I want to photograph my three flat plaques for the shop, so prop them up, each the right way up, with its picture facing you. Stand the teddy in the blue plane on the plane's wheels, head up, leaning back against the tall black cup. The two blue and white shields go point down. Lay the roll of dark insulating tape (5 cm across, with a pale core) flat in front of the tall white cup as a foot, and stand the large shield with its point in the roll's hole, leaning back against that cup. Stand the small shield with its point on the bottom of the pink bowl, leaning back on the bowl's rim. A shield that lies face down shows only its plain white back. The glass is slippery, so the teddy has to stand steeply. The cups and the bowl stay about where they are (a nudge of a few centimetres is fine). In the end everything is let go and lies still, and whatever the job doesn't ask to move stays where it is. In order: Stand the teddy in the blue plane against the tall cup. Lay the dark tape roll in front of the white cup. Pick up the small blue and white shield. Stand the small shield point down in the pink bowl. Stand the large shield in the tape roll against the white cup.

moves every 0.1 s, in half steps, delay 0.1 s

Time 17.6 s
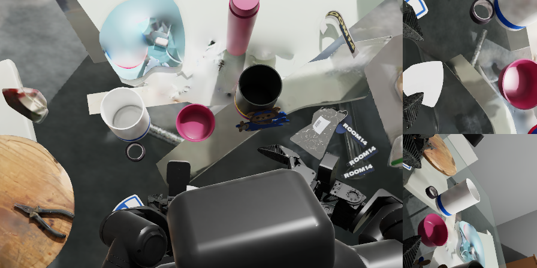C578 R517782291411523539545546576094e622705236 L485811274498595530600504493079e443725193

R489492493486468514500 L515514496484506500506
R489492493486470514500 L515514496482506500500e506514549
R491492495486470512500 L513514496482508500500e497512554
R489492495488470513500 L504516500484510502500
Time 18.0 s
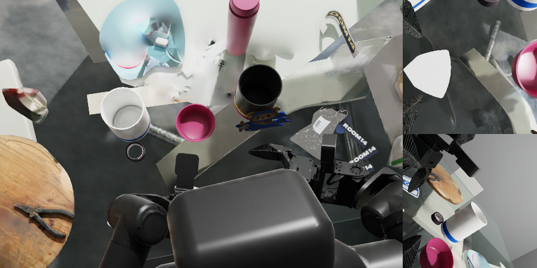C578 R514780287402516514521559578094e621706242 L488814271499598517599503487084e446728200

R491494505493484509500e484514514 L504510500490506501500
R492496503493484509500e480516514 L506506503492504499500e492504535
R493494495489478511500 L504510497488506501500e487504543
R493496505493484509500 L498510500490506503500
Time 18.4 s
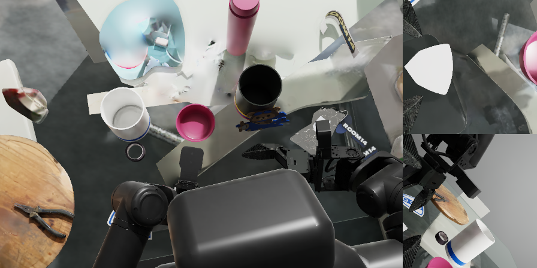C578 R513779285400509497503566575094e617709247 L489817270500600509598502483085e447729208

R492494503493480511500 L502510500488506501500
R491496493486472512500 L508510499484508500500
R491494505491484509500 L503506504490504501500e484500544
R493496511 L503502506e475496525
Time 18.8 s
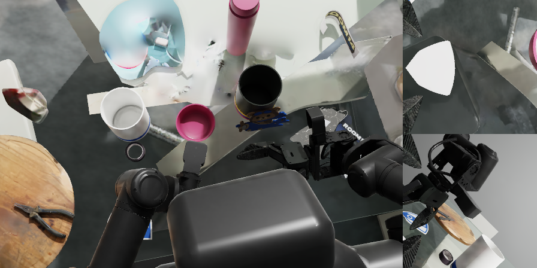C578 R512778285402500482487571570094e612712252 L491818270501600500598499479085e447730215

L490504501
hold
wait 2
L500506500
L500512502
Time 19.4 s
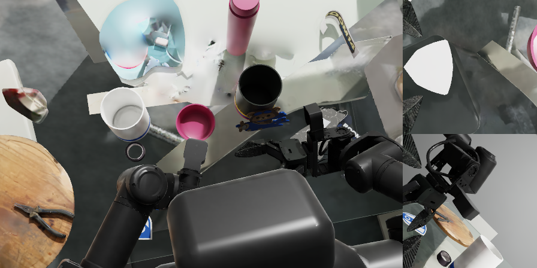C578 R512778285402500482487571569094e611713253 L490819270500600500598500478085e444729218

L500514502
L498514502e469494522
L498514500e465492524
L490514501
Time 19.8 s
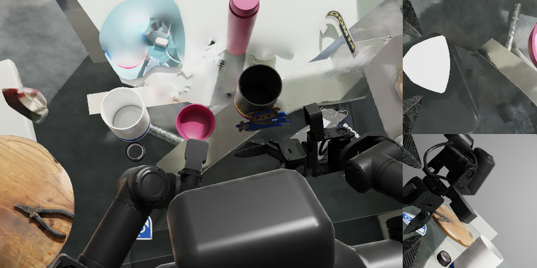C578 R512778285402500482487571569094e611713253 L489822270499600500598501479085e442729220

L500510500
L500508500
L500506500
L500506500e484496512
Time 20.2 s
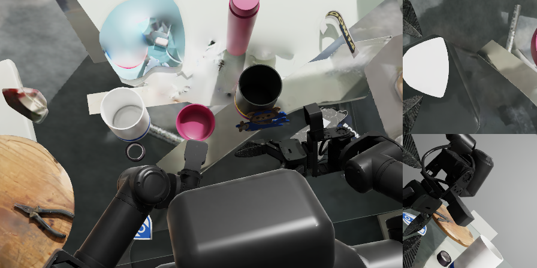C578 R512778285402500482487571569094e611713253 L490823270499600500598501478085e440728222

L500508500e484496512
L496508500
L498508500
L500500500
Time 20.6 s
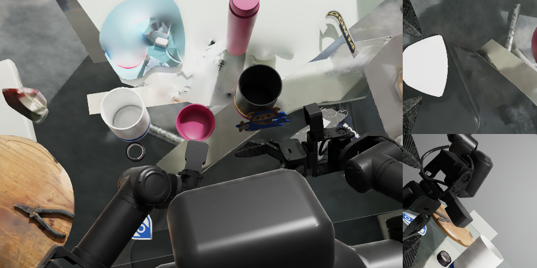C578 R512778285402500482487571569094e611713253 L490824270500600500598500478087e439728223

L500500500
hold
hold
L502496498500500498493
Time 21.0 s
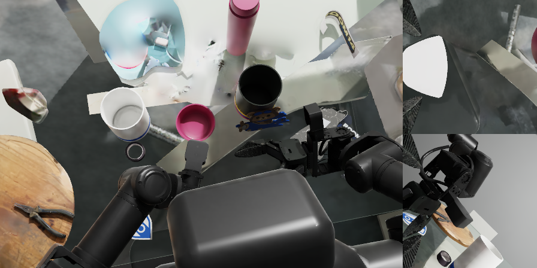C578 R512778285402500482487571569094e611713253 L490824270499600500598501478087e439728223

L502492498500500498493
L500492498500500500485
L498494498500500500488
L502498498500500500481
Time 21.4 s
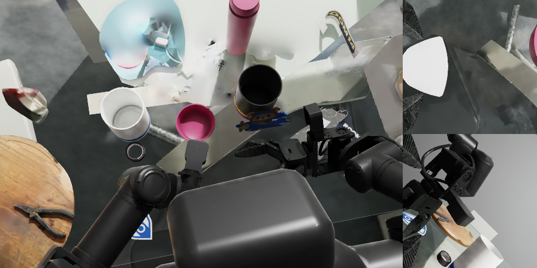C578 R512778285402500482487571569094e611713253 L490822271500600501598501478075e438728223

L500500496498500500485
L501498494498500500484e491496507
L501496494498500500485e487496506
L496470500500500500482
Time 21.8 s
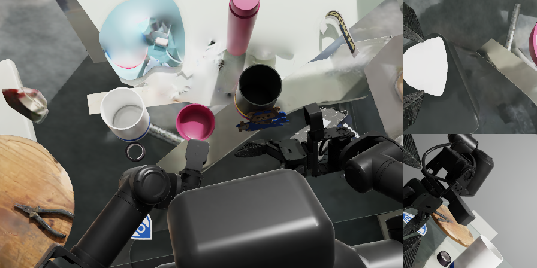C578 R512778285402500482487571569094e611713253 L490822270500600499598500478073e438728223

L498446504500500500483
L500464504502500500483
L502490500
hold
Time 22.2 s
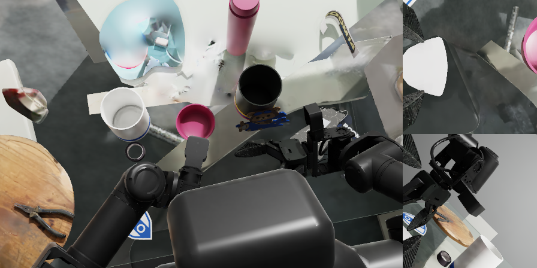C578 R512778285402500482487571569094e611713253 L490815270500600500598500478073e436727222

hold
hold
R492500497 L502478502506504485490
R484502496 L503456504512506469490
R480500496 L493450509514506465490
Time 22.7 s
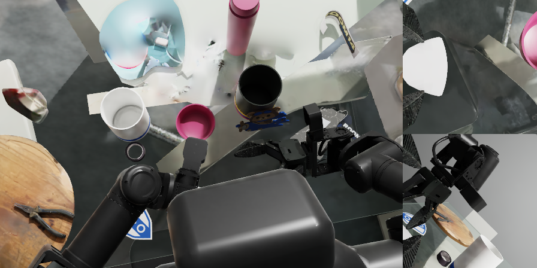C578 R510778284402500482487571569094e611713253 L491811271511599504596490476073e430725220

R480500496 L495452505514506465490
R482500496 L495456507516508466490
R482500496 L497458506516508466490
R482500498 L495462505514506465490
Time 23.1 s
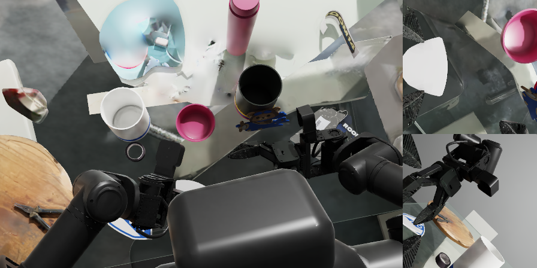C578 R507778284402500482487571569094e610714253 L492802273538592514589468468073e415717213

R482498498 L496464503514508465490
R484498496 L494468503514508467490
R484500496 L496470501512508465490
R484500496 L498472502512506465490
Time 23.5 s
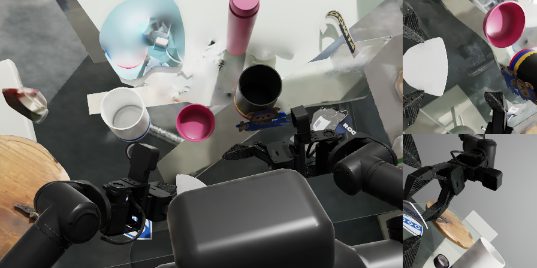C578 R504778283402500482487571569094e608715253 L493793275562576520575449459073e404708208

R486500498 L496478501512506467490
R486500498 L498482500512506467490
R486500496 L500484502512506465490
R488500497 L502488500512508465490
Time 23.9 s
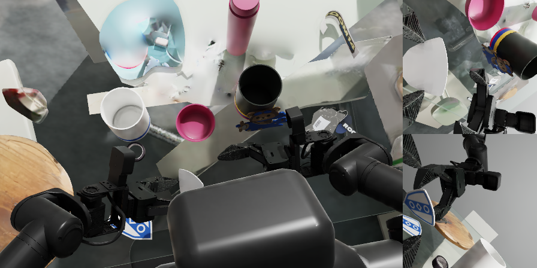C578 R501778283402500482487571569094e607715253 L494787277581554523558436449073e401704205

R488500497 L504490502512506467490
R488500499 L510490503512506465490
R488500499 L510492503510506467490
R492500499 L505500505506502481490
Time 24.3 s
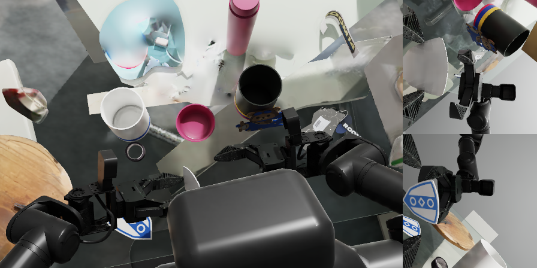C578 R499778283402500482487571569094e607716253 L495784277593530522537429440072e404708205

R494500497 L505498507508502481490
R492500497 L511490505512506471490
R492500497 L507498505507504479490
R492500497 L507498507509504477490
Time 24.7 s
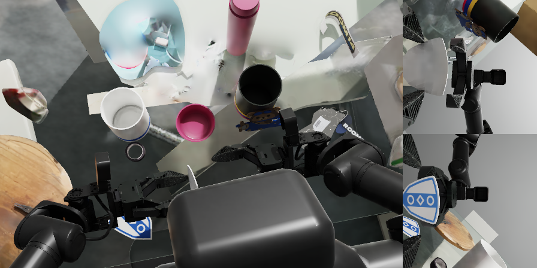C578 R498778282402500482487571569094e606716253 L497783278597514521524428435072e411714207

R492500499 L509492507514506467490
R494500499 L509502505506502481490
L503506506
L500500504
